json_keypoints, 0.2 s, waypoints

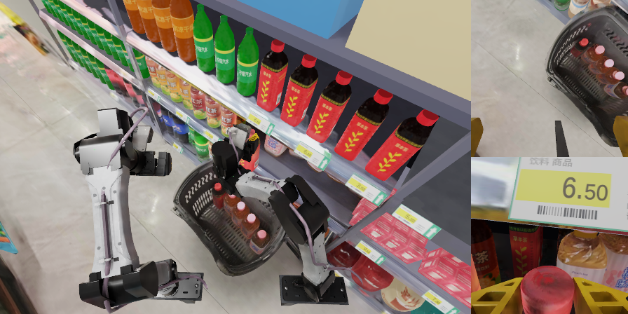R 459 -18 720, 86 -51 -3, -50 -86 6, 33. L 269 280 806, 44 1 -90, 2 -100 -1, 94. Camera -95 28 1405, 55 0 -83, 2 -100 1
{"right": {"points": [355.8, 43.2, 723.8, 472.5, 5.2, 718.2, 445.7, -40.5, 721.6]}, "left": {"points": [216.0, 278.6, 914.0, 270.3, 223.2, 806.1, 268.2, 337.2, 806.7]}}

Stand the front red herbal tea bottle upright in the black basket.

{"right": {"points": [309.2, 67.6, 717.8, 427.1, 43.2, 717.2, 421.4, 24.0, 717.8]}, "left": {"points": [216.0, 278.6, 914.0, 270.3, 223.2, 806.2, 268.2, 337.2, 806.8]}}
